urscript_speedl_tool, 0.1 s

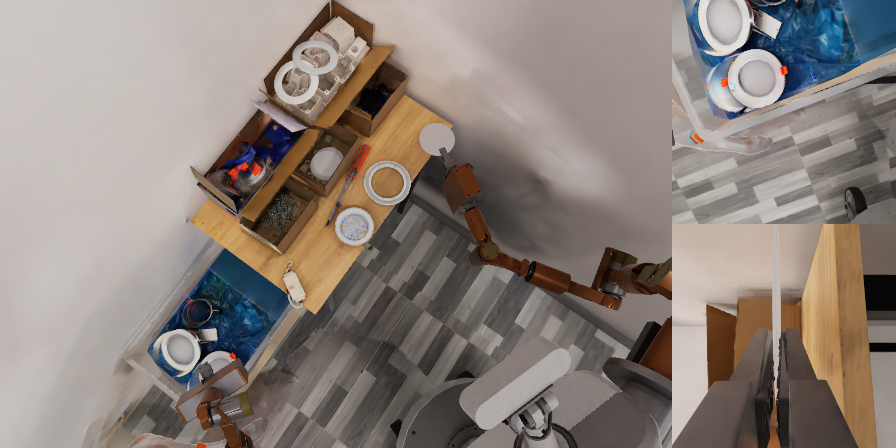R 274 1267 501, -36 1 93, 2 100 -1, 1. L -303 1304 -65, -16 96 22, 84 2 54, 84. Camera 1295, -1 97 24, 100 1 0

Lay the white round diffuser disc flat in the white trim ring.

speedl(in_tool([-0.222, -0.016, -0.072, -0.24, -0.04, -0.04]), a=5) # right
rq_move(255) # right
speedl(in_tool([0.000, 0.000, 0.000, 0.00, 0.00, 0.00]), a=5) # left
rq_move(0) # left
